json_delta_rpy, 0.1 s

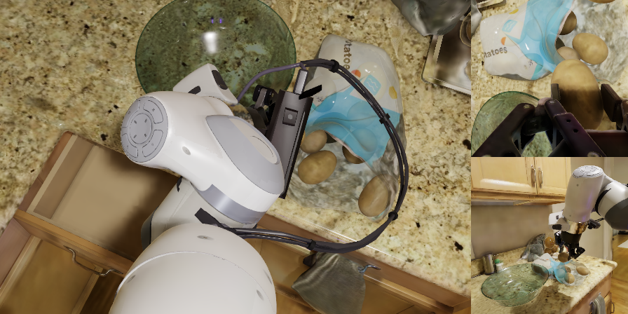R 528 -53 189, 40 -44 -81, -84 17 -51, 48. Camera 144 -32 1010, 38 5 -92, 12 -99 0

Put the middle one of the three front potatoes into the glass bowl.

{"arm": {"position": {"x": 20.0, "y": 11.2, "z": -2.7}, "rotation": {"roll": 3.0, "pitch": 0.4, "yaw": -2.1}, "grip": 0.09}}
